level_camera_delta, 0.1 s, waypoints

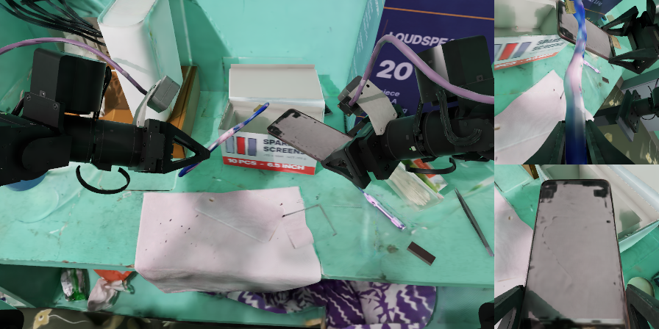R 152 392 357, -56 69 46, 65 1 76, 77. L -74 365 322, 85 46 25, 51 -67 -54, 15. Camera 532, 0 77 64, 100 0 0

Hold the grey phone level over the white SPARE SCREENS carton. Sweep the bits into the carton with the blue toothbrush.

R441507454504492504459 L384546481528496543485
